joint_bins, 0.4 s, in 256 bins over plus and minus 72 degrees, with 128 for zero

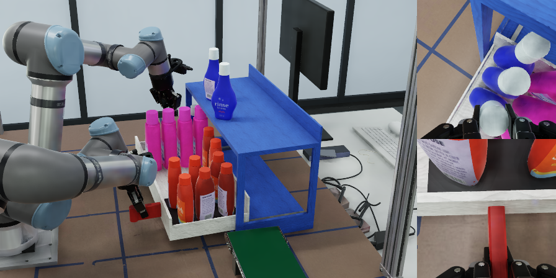R joints 148 -42 66 -126 -106 53, 387 357 66, 31 2 -95, 6 -100 0, 18. L joints -41 -105 -95 -54 86 13, 536 757 214, 21 15 -97, 58 -82 0, 32. Camera 269 -1102 1005, 19 88 -43, 98 -21 0

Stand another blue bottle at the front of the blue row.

128 128 128 128 128 128 0 128 129 129 125 128 128 125
